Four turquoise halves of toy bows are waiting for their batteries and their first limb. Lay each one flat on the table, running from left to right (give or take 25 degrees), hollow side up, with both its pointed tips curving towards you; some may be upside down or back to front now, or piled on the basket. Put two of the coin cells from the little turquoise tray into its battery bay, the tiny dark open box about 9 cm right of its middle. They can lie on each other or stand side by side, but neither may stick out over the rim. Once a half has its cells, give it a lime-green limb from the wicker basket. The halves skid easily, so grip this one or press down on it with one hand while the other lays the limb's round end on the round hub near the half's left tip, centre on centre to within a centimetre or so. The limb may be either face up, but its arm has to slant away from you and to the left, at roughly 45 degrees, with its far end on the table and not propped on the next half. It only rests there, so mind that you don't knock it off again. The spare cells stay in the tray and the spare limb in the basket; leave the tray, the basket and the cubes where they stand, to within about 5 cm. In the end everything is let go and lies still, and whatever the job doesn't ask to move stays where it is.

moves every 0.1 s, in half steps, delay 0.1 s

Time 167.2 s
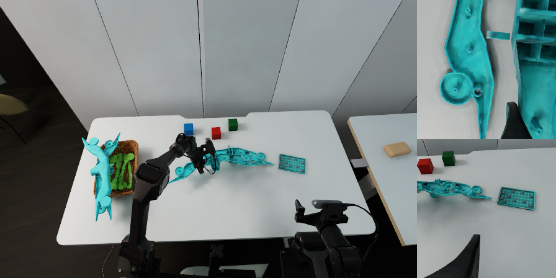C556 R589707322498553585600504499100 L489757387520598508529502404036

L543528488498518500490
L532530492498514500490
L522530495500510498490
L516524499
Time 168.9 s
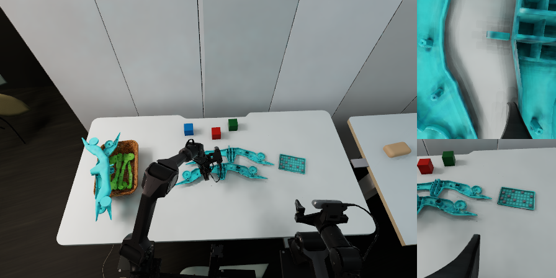C556 R589707322498553585600504499100 L496770384521598504518500402036

L504496498
L502496500
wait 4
L500498500500500500514
L500498500500500500511
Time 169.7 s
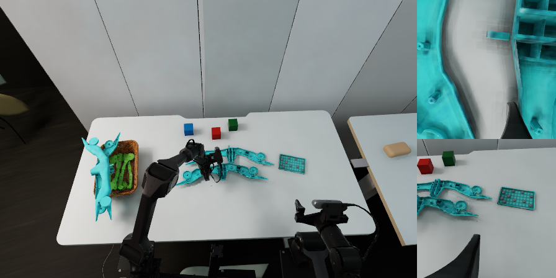C556 R589707322498553585600504499100 L496770384521598504518500402036

L500498500500500500509
hold
hold
hold
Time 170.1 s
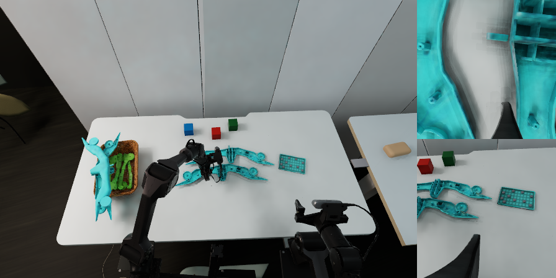C556 R589707322498553585600504499100 L496770384521598504518500402045

hold
L498478500
L498456500
L486430503498494500512
L472416509498488502512
L445436521498476502507
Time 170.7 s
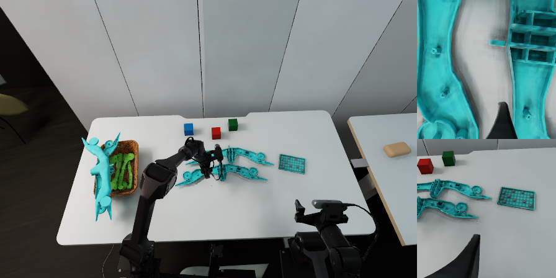C556 R589707322498553585600504499100 L497763384523597505518501402053

L422462534498466504500
L422486536498466504500
L418494536496464504500
L414494538496462504500
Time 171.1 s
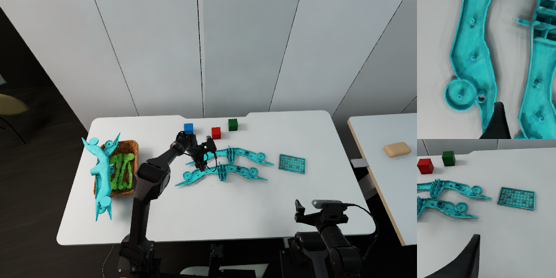C556 R589707322498553585600504499100 L488756389522597508534500406057

L426492532496468502500
L422490532498466502500
L416490534498464502500
L424490530498466504500
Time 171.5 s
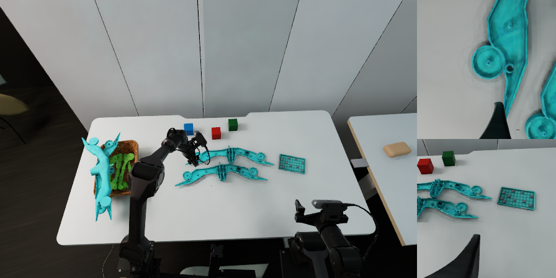C556 R589707322498553585600504499100 L478755394520597510548499412057

L419490528498464504500
L413490528498462504500
L423490522498466502500
L417490522498466502500
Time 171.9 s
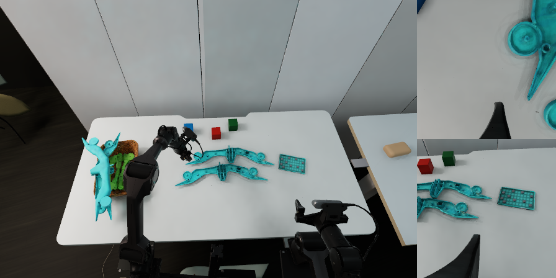C556 R589707322498553585600504499100 L466753399517598513566498425057

L411488522500464502500
L421490520500466502500
L415488518500464502500
L411488516498462502500
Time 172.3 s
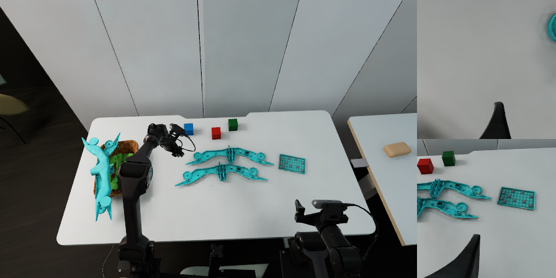C556 R589707322498553585600504499100 L454752402515598515578498438057

L419488512498466502500
L413488510498464502500
L408488508498462502500
L418488506500466502500
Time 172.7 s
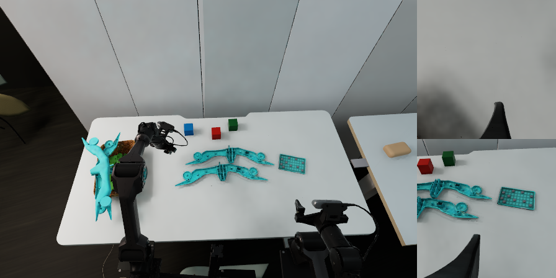C556 R589707322498553585600504499100 L443750404512598517589497454057

L412488504500466502500
L408486504500464502500
L418488500498466502500
L414488498498464502500
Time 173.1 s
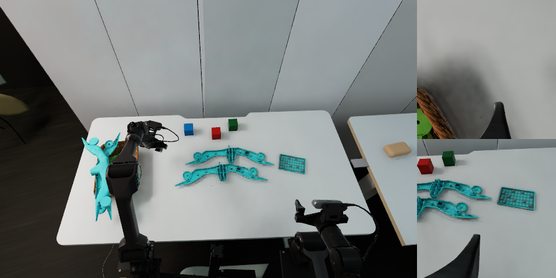C556 R589707322498553585600504499100 L430748405509598519596497471057

L408488494500462502500
L418488494500466502500
L412488492500464502500
L408486490500462502500
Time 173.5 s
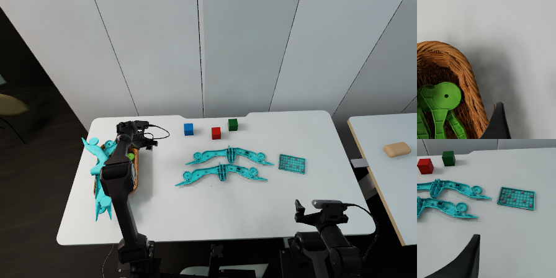C556 R589707322498553585600504499100 L418747404505598520599497489057

L416486488500466502500
L413486484500464502500
L409486482500464502500
L419488482500466502500
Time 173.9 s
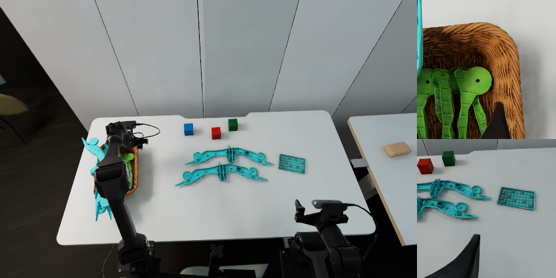C556 R589707322498553585600504499100 L407745403502598521600496508057

L415486478500464502500
L411484474500462502500
L419486476500466502500
L415486472500464502500
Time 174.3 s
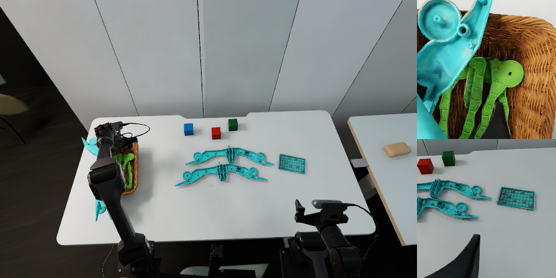C556 R589707322498553585600504499100 L395743400498598521596496527057

L411484468500462500500
L421486470500466500500
L423486470500468502500
L433488473500472502500
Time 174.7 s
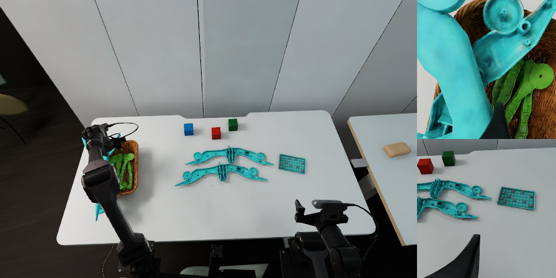C556 R589707322498553585600504499100 L383741396495598521590495544057

L441490475500474502500
L447492477498478502500
L455494480498482502500
L461494482498486502500
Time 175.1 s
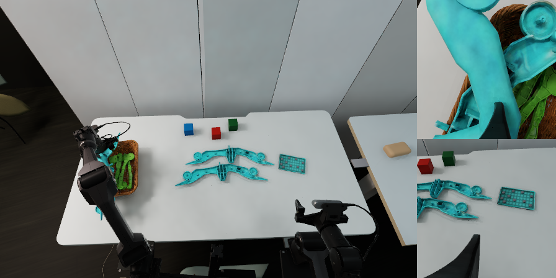C556 R589707322498553585600504499100 L376739393492597521584495554057

L467500482498486502500
L469502484498488502500
L469502484498488502500
L469502486498488502500
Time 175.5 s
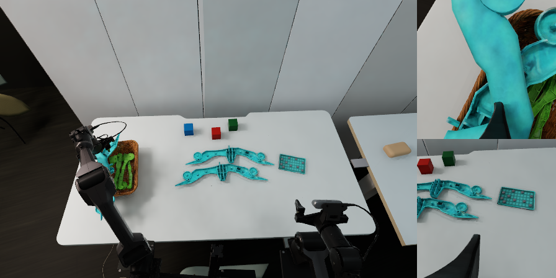C556 R589707322498553585600504499100 L372738392491597521580494559057

L471502487498490502500
L477504489496492502500
L483506489496494502500
L484508491496496502500
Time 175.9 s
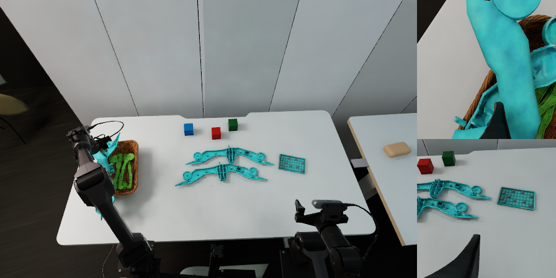C556 R589707322498553585600504499100 L370738391490597521579494562057

L486510491
L486510491
L486510491
L488508491
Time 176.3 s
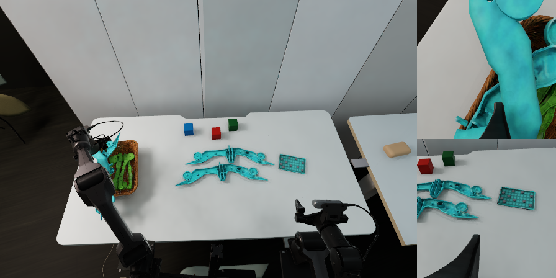C556 R589707322498553585600504499100 L369738391490597521578495562057

L492506494
L496502498
hold
hold
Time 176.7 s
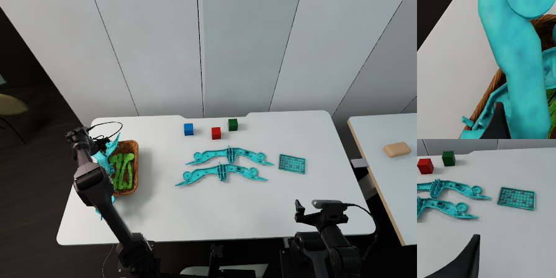C556 R589707322498553585600504499100 L368739390489598519578496563057

hold
L504506498498492496500
L506512496494484492500
L508512496494480492500
L508514498494484492500
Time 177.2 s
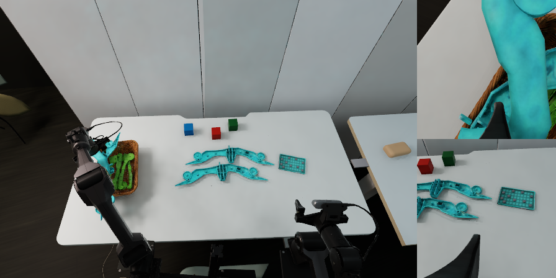C556 R589707322498553585600504499100 L368739390490598517574495567057

L506516500496488494500
L506516502496490496500
L504516502498494498500
L504516504
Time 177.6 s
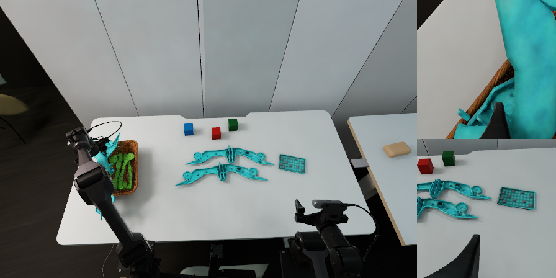C556 R589707322498553585600504499100 L368742389492599514568495573057

L506514506
L504516506
L504520508
L504518508
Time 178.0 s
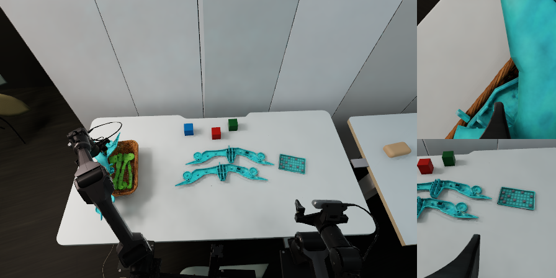C556 R589707322498553585600504499100 L368744389492599513567495574057

L504514508
L506508506
L506506506
L506504506
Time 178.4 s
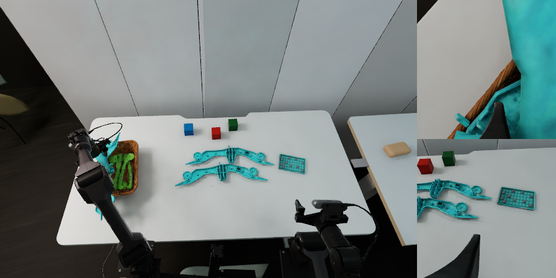C556 R589707322498553585600504499100 L368745389493599513567495574057

L506504506
L506502506
L504502504
hold
